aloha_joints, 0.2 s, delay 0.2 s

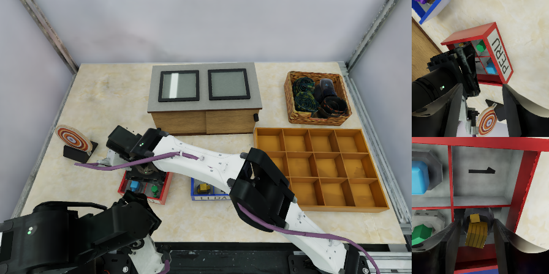R joints 64 142 125 -53 4 -24, 265 162 28, 20 28 -94, 98 -10 18, 37. L joints -73 47 45 -62 -17 59, 124 165 152, 38 -32 -87, -68 53 -50, 49. Camera -5 -5 709, 50 2 -87, 0 -100 -2
[-1.270, 0.823, 0.777, -1.088, -0.289, 1.021, 0.56, 1.113, 2.477, 2.189, -0.927, 0.077, -0.419, 0.43]

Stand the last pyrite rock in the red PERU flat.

[-1.270, 0.823, 0.777, -1.088, -0.289, 1.021, 0.57, 1.105, 2.467, 2.176, -0.922, 0.074, -0.414, 0.61]
